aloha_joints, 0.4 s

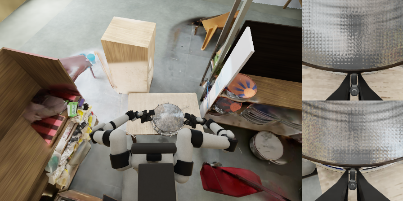R joints -23 75 -53 -89 25 -14 -44, 363 -294 87, 16 62 -77, 96 -28 -3, 9. L joints -27 38 -57 -98 8 23 -40, 396 -1 80, 2 -63 -78, -100 -7 3, 9. Camera -158 27 1344, 51 -2 -86, -1 -100 2
[-0.474, 0.658, -1.002, -1.707, 0.138, 0.398, -0.707, 0.10, -0.397, 1.307, -0.921, -1.554, 0.432, -0.239, -0.769, 0.10]

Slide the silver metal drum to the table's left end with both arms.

[-0.494, 0.755, -0.880, -1.590, 0.143, 0.203, -0.842, 0.00, -0.470, 1.155, -0.940, -1.648, 0.398, -0.008, -0.697, 0.00]
